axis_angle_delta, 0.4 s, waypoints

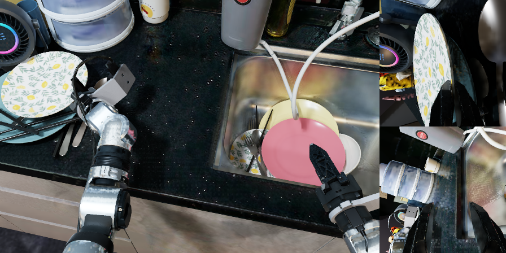R 422 -52 117, 75 65 -12, 21 -41 -88, 41. L 366 459 48, 35 83 -43, 5 -48 -88, 4. Camera 74 11 618, 49 27 -83, 48 -88 0

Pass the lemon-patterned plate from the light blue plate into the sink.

right position: 0.0 0.0 0.0; gripper: 4.2
left position: -0.6 -2.1 3.9; rotation: 0.46 -0.25 -0.85 6.4; gripper: 0.0
